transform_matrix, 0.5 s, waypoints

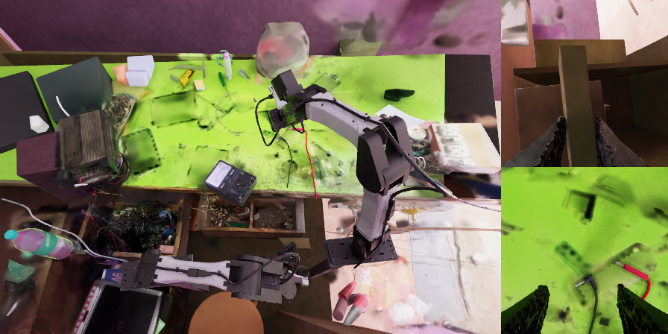R 432 -119 111, 44 12 -89, 28 -96 1, 60. L 55 -127 -158, 76 -59 -29, -23 17 -96, 28. Camera -111 24 839, 46 -3 -89, -10 -99 -2
right matrix: 0.854 0.281 0.439 0.432 0.253 -0.960 0.121 -0.119 0.455 0.008 -0.890 0.111; gripper: 0.060
left matrix: -0.611 -0.230 0.757 0.055 -0.791 0.169 -0.587 -0.127 0.007 -0.958 -0.286 -0.158; gripper: 0.028

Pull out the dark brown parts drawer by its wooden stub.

right matrix: 0.854 0.281 0.439 0.431 0.254 -0.960 0.120 -0.119 0.455 0.009 -0.891 0.111
left matrix: -0.633 -0.234 0.738 0.022 -0.774 0.222 -0.593 -0.119 -0.025 -0.946 -0.322 -0.161; gripper: 0.000
